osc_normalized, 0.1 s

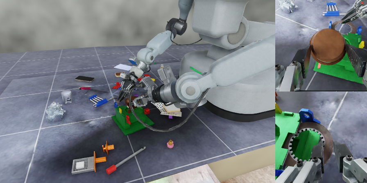R 476 -74 82, 64 34 -69, 46 -89 0, 18. L 455 133 187, 40 -75 -53, -88 -47 -1, 54. Camera 642 747 584, -28 -83 -48, -95 31 0

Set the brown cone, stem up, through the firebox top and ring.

[-0.005, 0.016, 0.000, 0.000, 0.000, 0.000, 1.00, 0.000, 0.000, 0.000, 0.000, 0.000, 0.000, 0.75]
